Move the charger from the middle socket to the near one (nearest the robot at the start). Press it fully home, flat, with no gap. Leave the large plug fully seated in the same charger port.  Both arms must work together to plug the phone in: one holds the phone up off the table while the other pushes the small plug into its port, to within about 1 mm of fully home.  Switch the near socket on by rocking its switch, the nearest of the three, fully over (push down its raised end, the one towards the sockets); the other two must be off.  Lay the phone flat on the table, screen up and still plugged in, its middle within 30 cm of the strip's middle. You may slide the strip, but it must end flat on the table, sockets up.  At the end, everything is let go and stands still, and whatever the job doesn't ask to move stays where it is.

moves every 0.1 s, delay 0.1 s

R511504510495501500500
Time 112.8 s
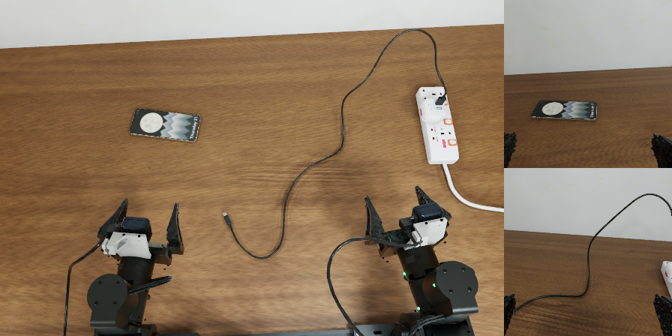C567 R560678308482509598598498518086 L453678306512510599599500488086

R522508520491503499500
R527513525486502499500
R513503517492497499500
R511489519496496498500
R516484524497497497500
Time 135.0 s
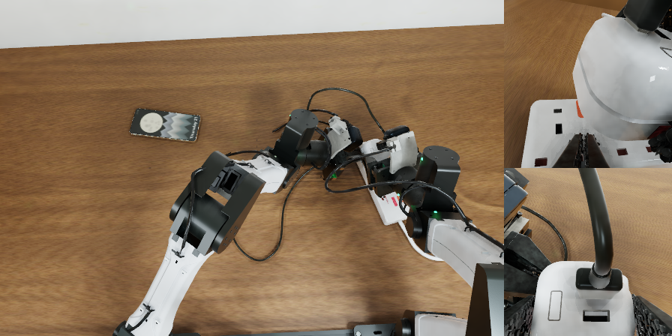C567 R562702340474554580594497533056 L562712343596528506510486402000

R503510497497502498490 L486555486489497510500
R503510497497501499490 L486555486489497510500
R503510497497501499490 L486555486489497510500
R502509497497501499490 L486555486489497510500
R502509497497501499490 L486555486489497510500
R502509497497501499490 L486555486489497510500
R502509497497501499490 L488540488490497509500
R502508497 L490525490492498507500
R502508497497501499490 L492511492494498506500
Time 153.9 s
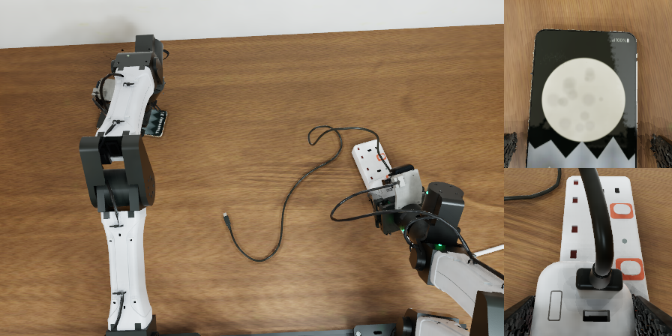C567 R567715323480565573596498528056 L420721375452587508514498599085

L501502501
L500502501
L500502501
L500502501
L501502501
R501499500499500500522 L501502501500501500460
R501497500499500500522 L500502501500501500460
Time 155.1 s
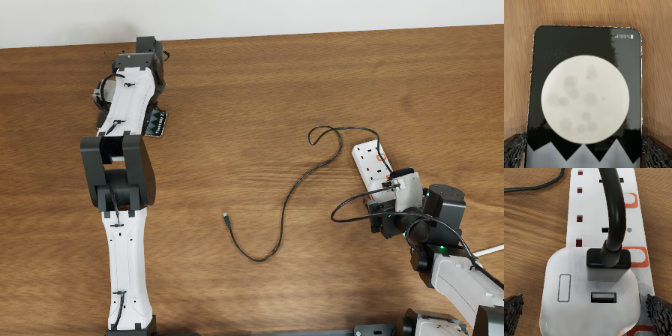C567 R567714319480569570596500528076 L420722375452587508514499599072

R506467496506498499500 L501502499
R500461500509497499500 L509502493
R494456495507496499500 L517502486
R495457498508497499500 L516502484
R483461507511497498500 L522502482
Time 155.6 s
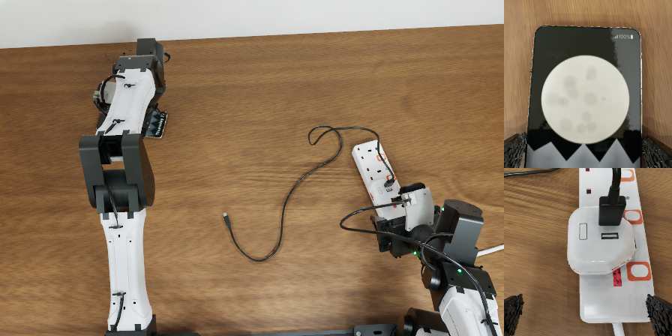C567 R568707308481571568597502526076 L421722373451587508514499599072

R470471507508496499500 L527502482
R470480503504499500500 L527502482
R472485504503503500494 L527502483
R470488506503505500494 L527502483499501497490
R466490506503506500495 L527502482499501497490
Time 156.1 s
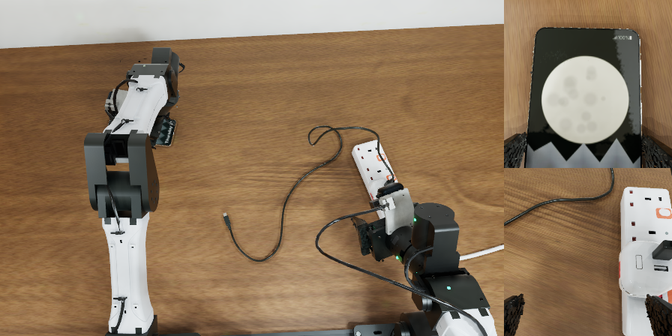C567 R554701307474567570593498536073 L427722368449586507514500599072

R482492508502508500500 L522501486499501497490
R482493508502509500494 L523501485499501496490
R475490509503508501494 L524501484499501496490
R463490508503505501500 L527501481499501496490
R476486511504507502500 L524501486499501496490
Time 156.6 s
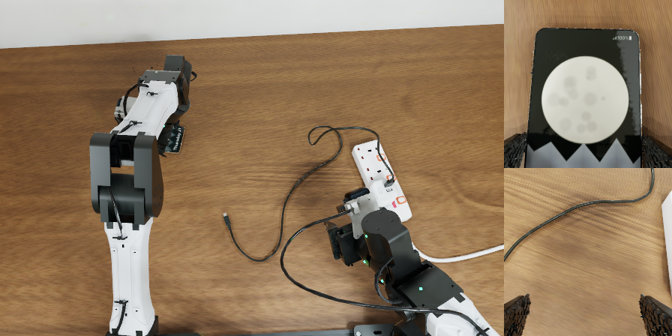C567 R541704305474569568593498537067 L433722363448585507514500599072

R474480513506507503494 L518501491500501496490
R467479513507506503494 L512501494500501496490
R456479512507504503500 L510501494499501496490
R469481512506505503500 L510501494499501496490
R468482512506506504494 L510501494499501496515
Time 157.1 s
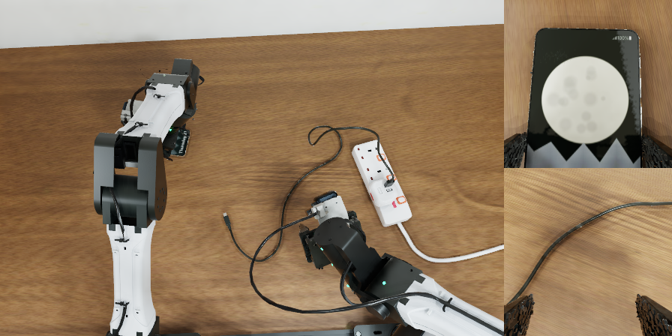C567 R528705304476570567593496537062 L435722361448585507514500599072

R462482512506505505494 L510501495499501496515
R452483510505503504500 L510500495499501496513
R465483510505503504500 L510500495499501496500
R463483510505504505493 L510500496500501496500
R458484510505503505493 L510500496500501496500
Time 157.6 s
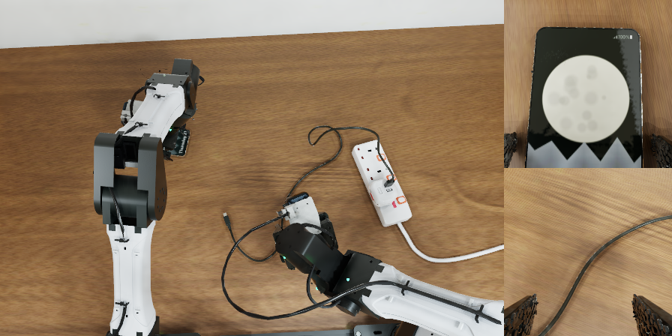C567 R516706304477570568593495537057 L435722361448585507514500599085

R448485508505502505500 L510500495499501496500
R461485508505502505500 L509500495499501496500
R461486508505503505494 L510500496499501491500
R457487508505503504494 L511500496498501486500
R450488506505501504500 L511499496498501482500
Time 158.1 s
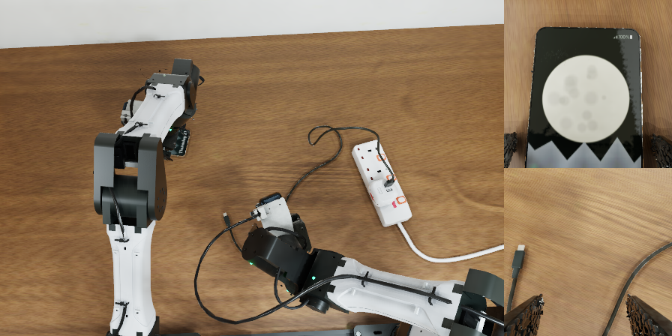C567 R503706304476569568593495537049 L436722361449586507514500599085

R463488506504502504500 L512499497498502484500
R470493506504502503500 L512498497497502482500
R471497506504502503500 L512498497497503481500
R470500505504501502500 L513498498497503480500
R475497505504501503500 L512498498498503483500
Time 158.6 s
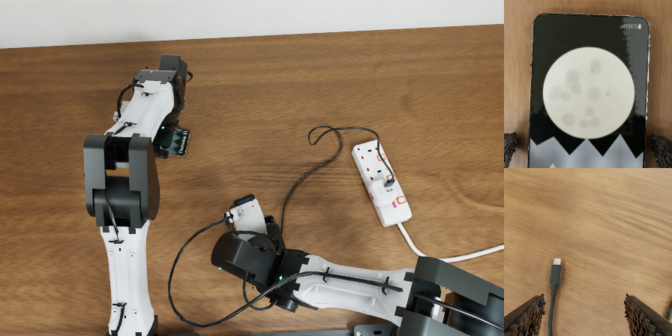C567 R492708304476569568593495537048 L436722361463593505512500599085

R480496506504502504500 L513498498499503485500
R484497507504502504500 L513498498499503486500
R485499506504501504500 L512498498498503486500
R487500505504501503500 L512498498498503486500
R490502504503501502500 L512498499499503487500
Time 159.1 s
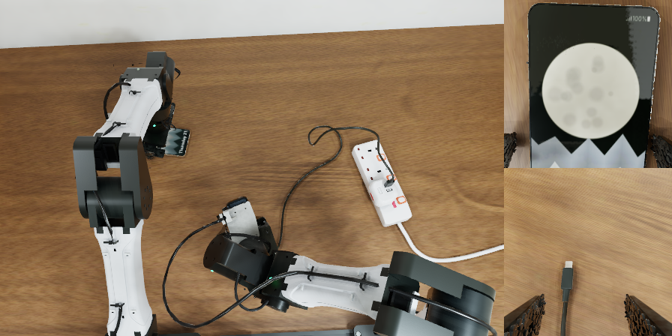C567 R488710305475568569593497537048 L437723360476597503513500599085

R492505503 L511499500499502488500
R493504503 L511499500499502489500
R494503502 L510499501499502484500
R495501502 L509500502499502479500
R495500502 L507501503499501483500
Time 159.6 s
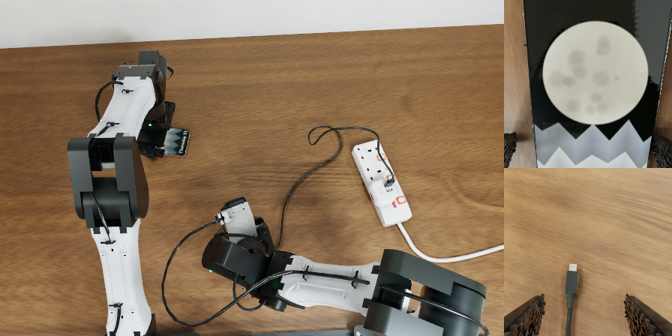C567 R487712305474567569593498537048 L439722360489599501513500599085

R495500502 L507503502499501488500
R495500502 L508504501499502493500
R495500502 L509503501500502495500
R495500502 L507502502500502496500
R496499502 L507502502500502497500
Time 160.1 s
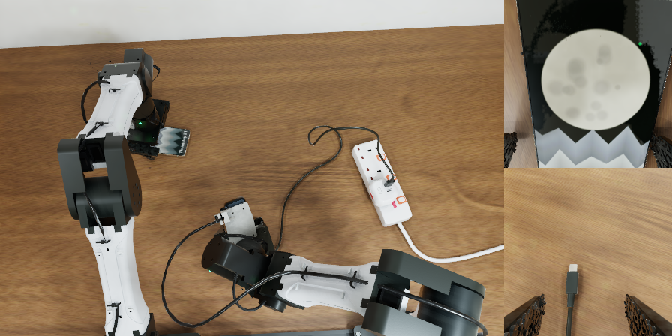C567 R487712305475567570593497536048 L438722360499600500513500599085

R496497502 L506502502500501497500
R496496502 L506502502500501497500
R495496502 L506502502500501497500
R495496502 L506502502500501497500
R495496502 L506502502500501497500
R495496502 L506502502500501497500
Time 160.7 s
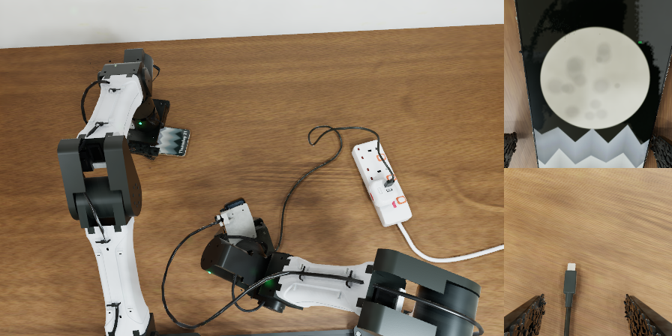C567 R487713305476567570593496536048 L438722360499600500513500599085

R495496502 L505502501
R495496502 L504502500
R495496501 L502501500
R495496501
R496496501
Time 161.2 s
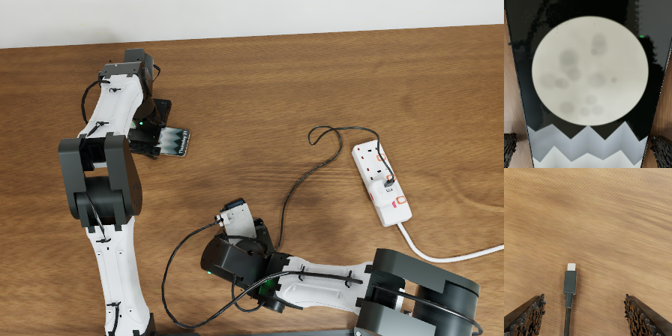C567 R487713305476567571593496536048 L439723360502600500513499599085

R496495502
R496495502
R496496502
R496496502
R496496502
R496496502
R496496502
R496496502
R498497501
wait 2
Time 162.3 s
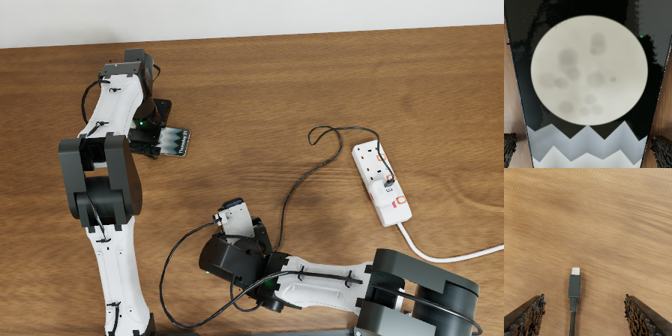C567 R486712305475566571593497536048 L439723360502600500513499599085

hold
L500500500500500500460
L500500500500500500460
L500500500500500500460
L500500500500500500460
L500500500500500500460
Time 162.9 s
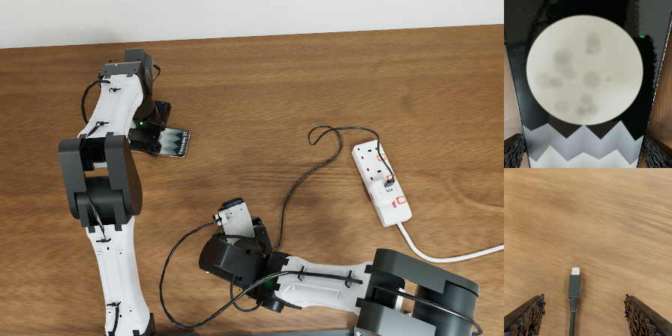C567 R486712305475566571593497536048 L439723360502600500513499599072

hold
L503486498
L506471496500501500490
L508458498
L515454499505506500490
L522451495507510500490
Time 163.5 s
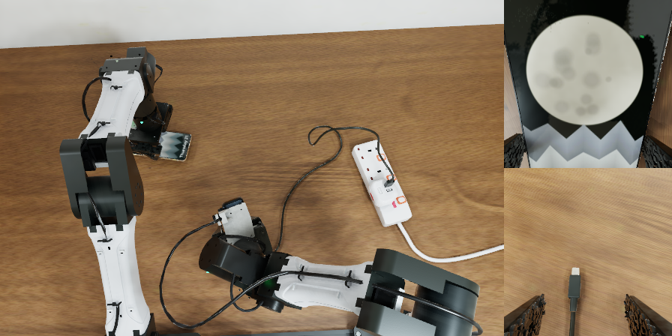C567 R486712305475566571593497536048 L441720357502600493515506599072

L525450491508511500490
R497504502500500500494 L528450485507512500490
R494509504500501500494 L528455480506512500490
R493514505 L529460477504513500490
R497513504 L519469483503509500490
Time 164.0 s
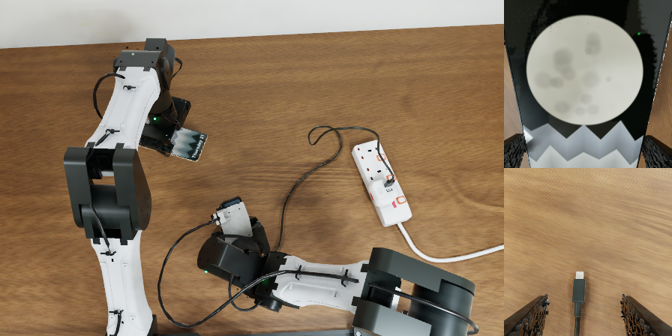C567 R485713306474565571593498536044 L453707352502600497531502595072

R497515504500501499495 L521474483504509500490
R495514506500501500495 L522477482504510500490
R496515506 L522478482504509500490
R498516504 L520484488505507500490
R497514504 L515491491505504500490
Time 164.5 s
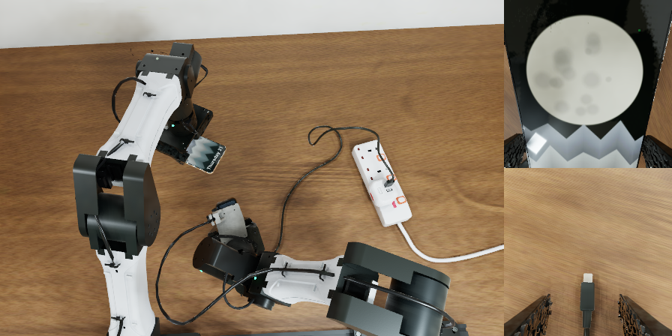C567 R482718307474565572593497536040 L464704346501600495544504590072

R498514504 L511495494504502500490
R500512503499501498493 L508495494504501500490
R501509502499501498493 L506494497504500499490
R502507502 L504494497504499500490
R503508502 L504494498504499499490
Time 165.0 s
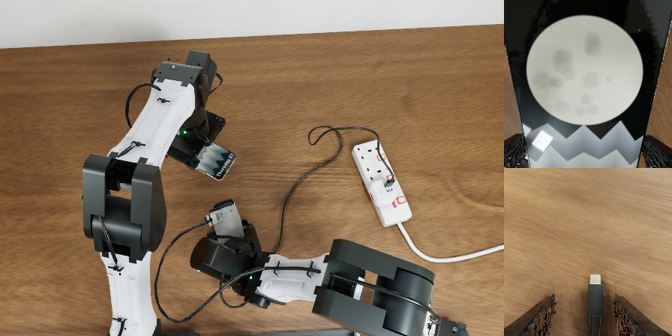C567 R481721308475565572593497536035 L469707344501600496548503588072

R503509502 L505495497504499500490
R503509502 L505495496503499500490
R503508502 L504495496503499500490
R503506502 L502494498503498500490
R503506502 L500493498503498500490
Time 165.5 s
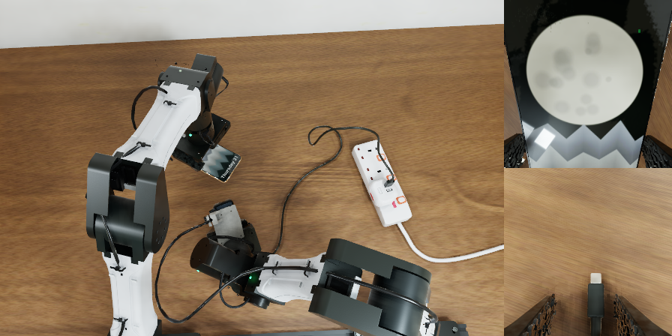C567 R481722308475565571593497536035 L471708344501600496550503587072

R503506501 L499492498503498500490
R503506502 L499492498503498500490
R503506502 L499492497503498500490
R503506502 L499491497503498500490
R503506501 L498491498503498500490
R503506501 L499490498503498500490
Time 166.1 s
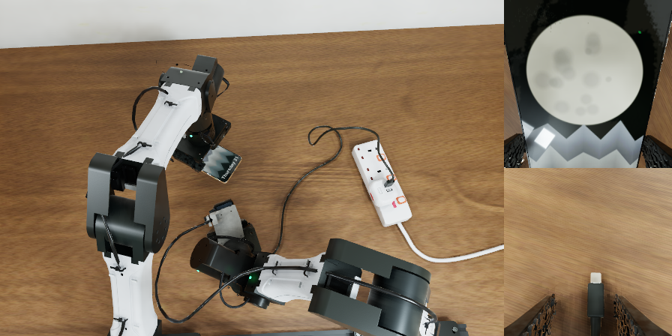C567 R481722308475565571593497535035 L471709344501600496549503587072

R503504502 L499490498503498500490
R503503502 L499490498503498500490
R503503502 L499490498503498500490
R503503502 L498490498503498500490
R503503502 L499489499503498500490
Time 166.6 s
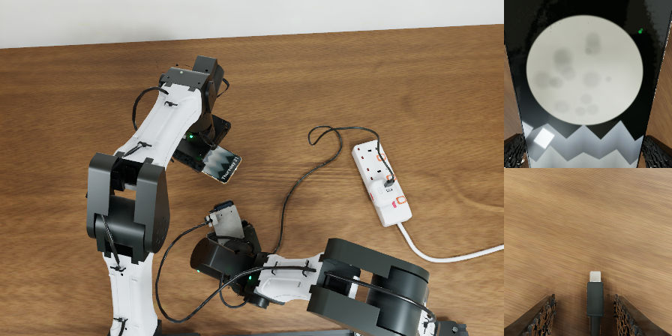C567 R481722308475565571593497535035 L471709343501600496549503587072

R503503502 L499489501503499500490
R503503501 L499491501503499500490
R502503501 L499491501503500500490
R502503501 L499491501503500500490
R502503501 L499491501503500500490
R502503501 L499491501503500500490
R502503501 L499491501503500500490
R502503501 L499492501
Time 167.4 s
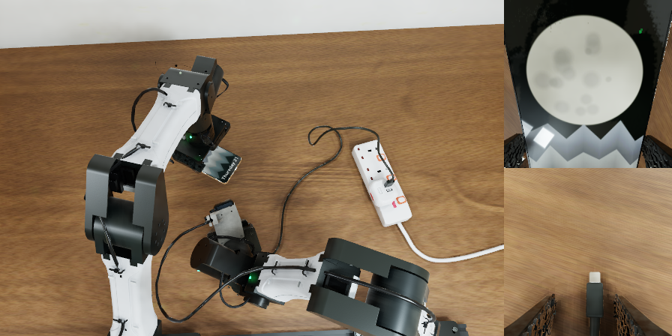C567 R481722308475565572594497535035 L471708343501600497548502588072

R502503501 L499496500
R502503500
R502503500
R502503499
R502503499
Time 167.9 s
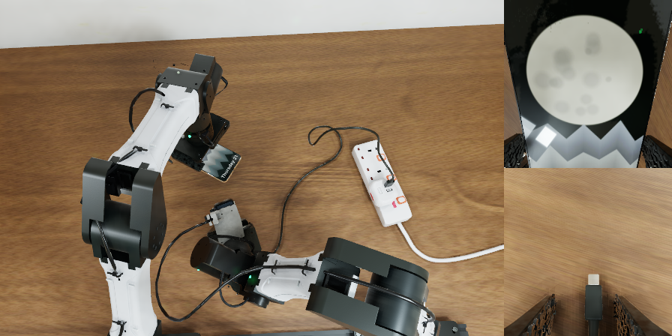C567 R481722308475565572594497535035 L471706343501600499548500588072

R502503499
R502503499500500499465
R502503499500500499465
R502503499499500499489
R502503499499500499491
R502503498499500499491
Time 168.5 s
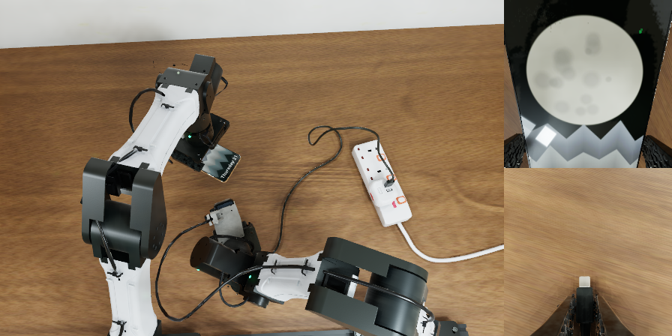C567 R481722309475565572594497534010 L471706343501600499548500588072

R502503498499500499491
R502486499
R503469499
R507458501500496500491
R504449505501492505491
R504452506501484506491
R509466502500477502491
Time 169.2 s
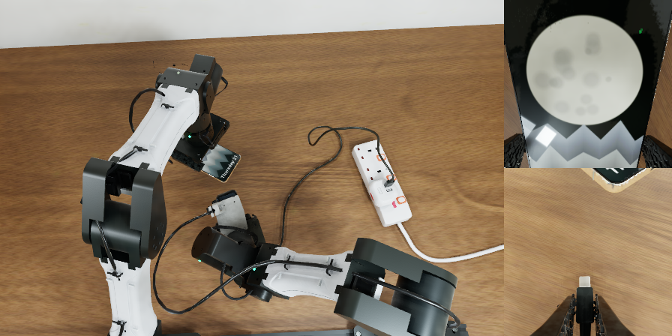C567 R484712311475566571593497535009 L471706343501600499548500588072

R513480497499472499491
R512483495499470498491
R511481494500468499491
R509478493501467500491
R507479492501466500491
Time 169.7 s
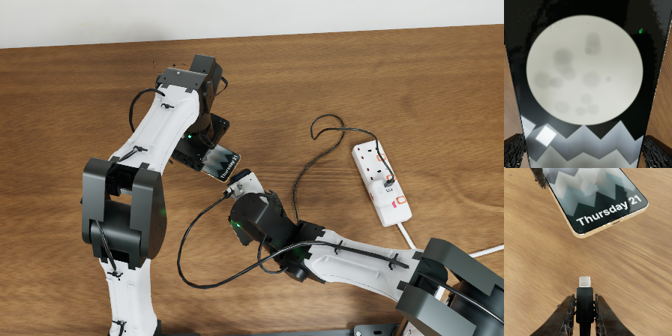C567 R491704316459566562582498557009 L471706343501600499548500588072

R505481491500465501491
R504485489500465501491
R500484489501465502491
R495482493502472504491
R491477499504479506491
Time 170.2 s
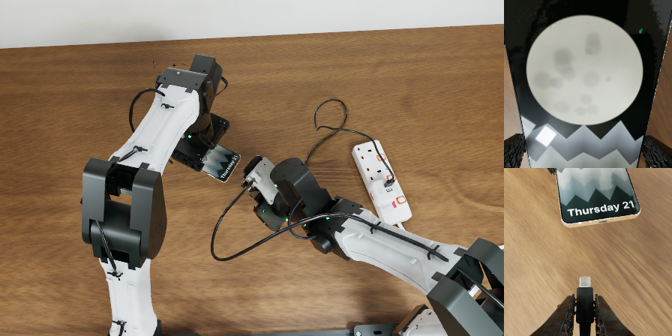C567 R498702318444570545562499579009 L471706343501600499548500588072

R487478504504485506491
R488486504503489504491
R489492503502492503491
R490495502501493503491
R490493503501494504491
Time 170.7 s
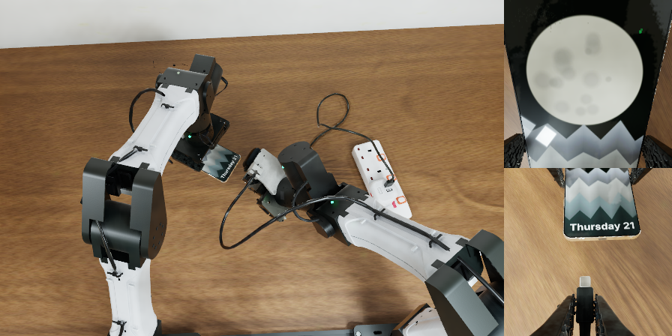C567 R497701321439568539553499585009 L471706343501600499548500588072

R489491505502494504491
R489491505502495504491
R489490503503495504491
R491489500502495504491
R492488499502495504491
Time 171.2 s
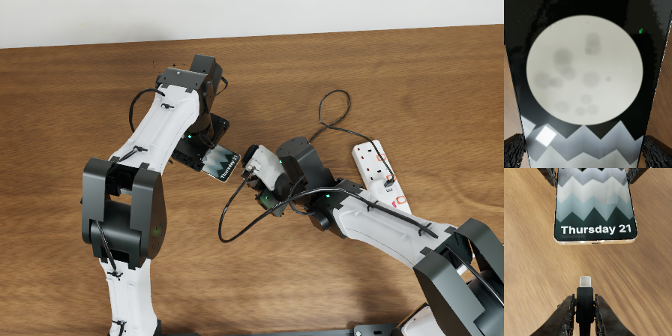C567 R496702324438569539553499585009 L471706343501600499548500588072

R492488499502495504491
R492488498502495503491
R491488498502495503491
R492488498502495504491
R492489497502495503491
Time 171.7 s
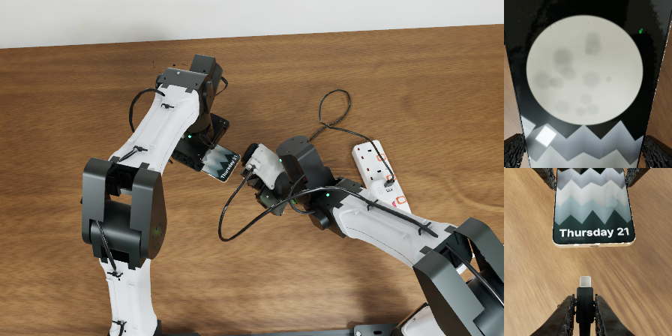C567 R496702324438568539553499585009 L471706343501600499548500588072

R493490496502495503491
R493490496502495503491
R493490496502495503491
R493490496502495503491
R493490496501495503491
R493490497501496503491
R494491498501497503491
R495491499501498502491
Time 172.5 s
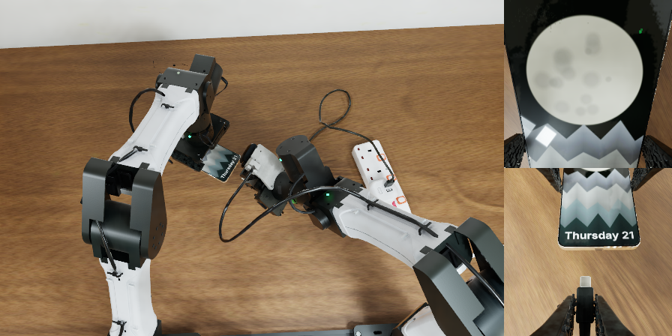C567 R495701324437567538550499586009 L471706343501600499548500588072

R496492499501498502491
R496492499502498502491
R496492499501498502491
R496493499
R496492499
R496493499
R496493499
R496493499
R496493499
R496493499
R495497502
R494502504501500502491
R495506506
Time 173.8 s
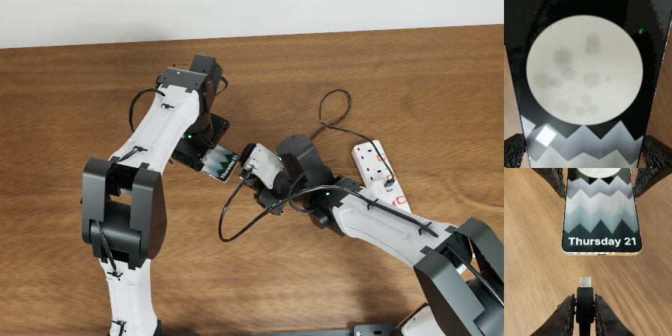C567 R494700324435566538549499587009 L471706343501600499548500588072

R497510503
R498511502
R497509503499501501491
R497510504
R498512503
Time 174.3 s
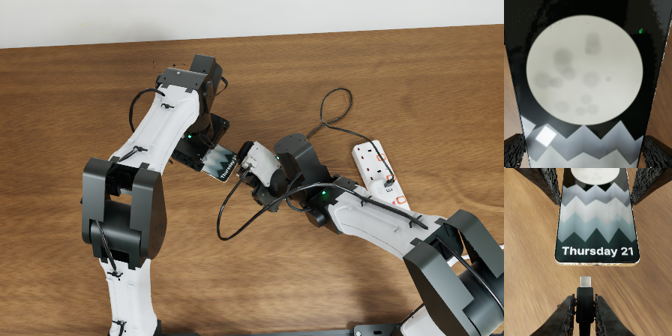C567 R493702326434564539549498587009 L471706343501600499548500588072

R499512502
R500509501
R500505501
R500504501
R500503501
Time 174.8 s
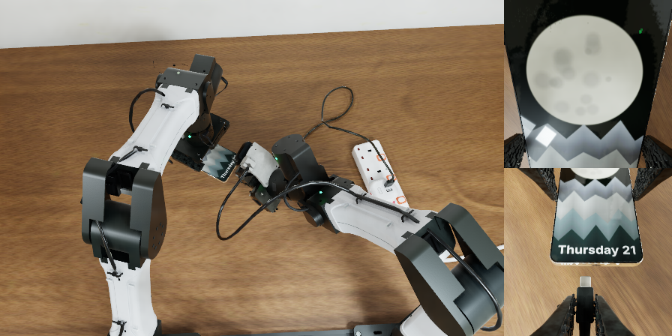C567 R492704327434564538549499587009 L471706343501600499548500588072

R500504501
R500504501
R500504500
R501504500
R500504500
R500504500
R500504500
R500504500
R500504500
R501504500
R501502500
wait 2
R500502503
R500504506499501500491
R500505508
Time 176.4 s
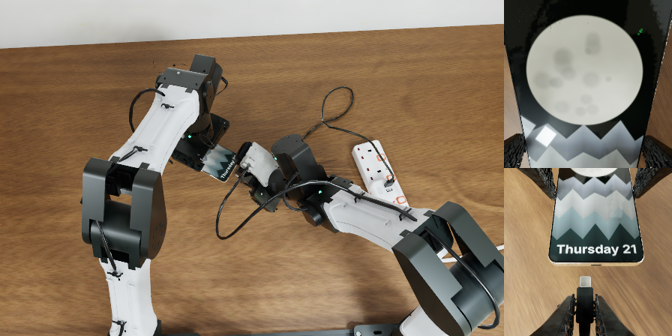C567 R492705327434565538550500587009 L471706343501600499548500588072

R501504507
R501501505
R500500503
R500499502
hold
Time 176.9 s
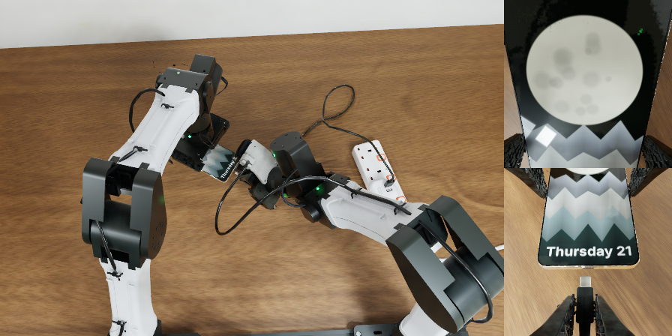C567 R492706329434565538550500586009 L471706343501600499548500588072

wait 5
R501500502
R501500502
hold
hold
hold
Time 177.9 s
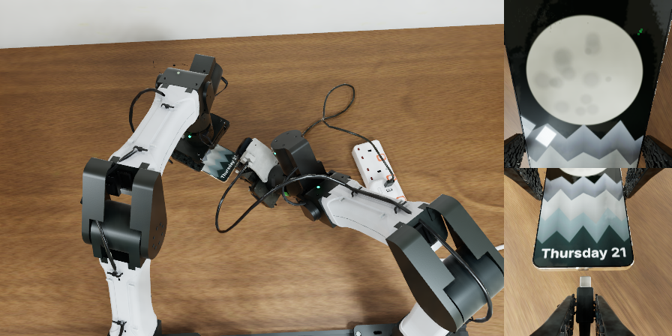C567 R492706330434565538551501586010 L471706343501600499548500588072

hold
L502500500
L504500500
L505500499500501500490
L505500499
L503500500
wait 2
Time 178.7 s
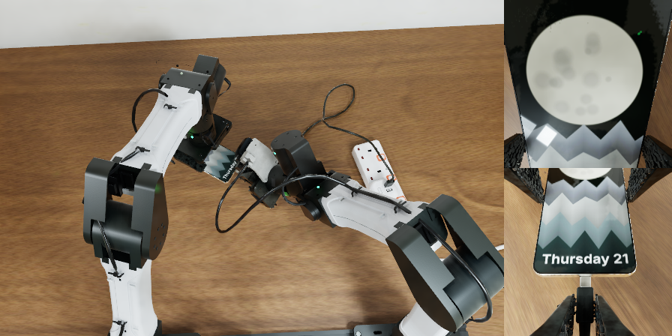C567 R492706330434565538551501586010 L472706343501600499549500587072

hold
R496496501501500501491 L506500498499501498490
R492492502502499502491 L509500496499501496490
R489489503502498503491 L512500495498501495490
R487487504503498504491 L513501494498502495490
R486486504503497504491 L514501493497502495490
R486484504504497504491 L517501492497502493490
R485481504505497505491 L520501491496502492490
R484478504505497506491 L523501489496503491490
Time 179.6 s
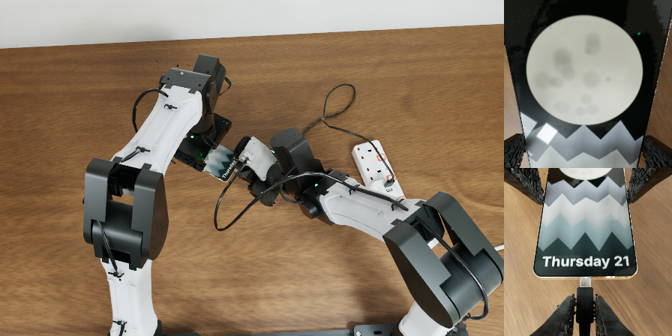C567 R491706330434565538550501586010 L472706343500600500549500587072

R483476504506496506491 L525501489496503490490
R483476504506496506491 L525501489496503490490
R483477504506497506491 L525501489495503490490
R484477503505497506491 L522501489496503491490
R484477502505497506491 L522501489496503491490
R484477502505496506491 L522501489496502491490
R484477503505496506491 L522501489496502491490
R484477503506496506491 L522501489496502491490
R484477503506496506491 L522501489495503491490
R484477502505497506491 L522501489495503491490
R487483502504497505491 L518501492497502493490
R491488502503498503491 L513501495498501495490
R495494501502499502491 L506500497499501497490
R500499500500500500491 L500500499500500500490
R499499500500500500525
R498499499501499500525 L501500498
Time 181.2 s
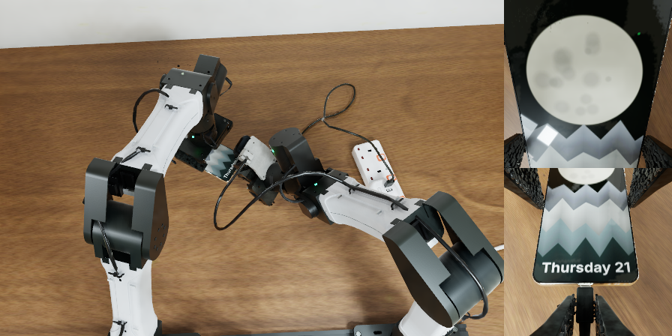C567 R491706331434565538550501586012 L472706343501600500549500587072

R498499499501499500518 L502500497
R499500498 L501500498
R499500498 L500500498
R499500498
R499500498
R499500498 L500500498
R506488494 L500500498
R513475490
R519461487
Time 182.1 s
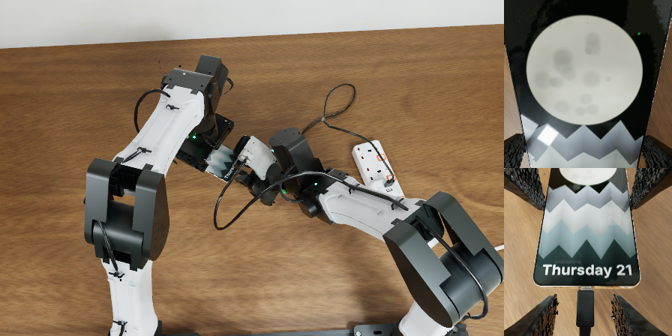C567 R492706330435566537550501587032 L473706343501600500549500587072

R514462493503500503500
R521474489503506501496
R531491482501512497500
R533498481500513495500
R538501482500516494492
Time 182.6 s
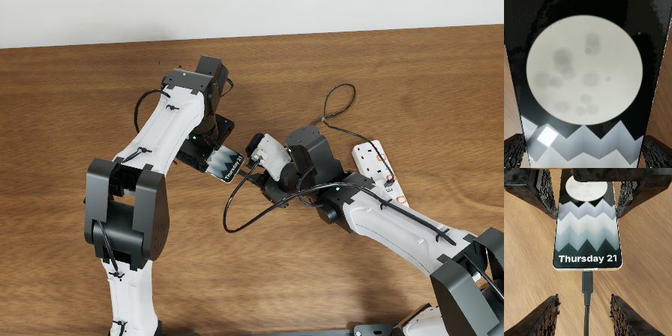C567 R499694326435564541553499585030 L473707343501600500549500587072

R542506481499518494492
R544509479498519493500
R545508479499520493493 L505500501500506500490
R546508479500521493493 L510501503500511500490
R545509479500520493500 L514502504500514500490
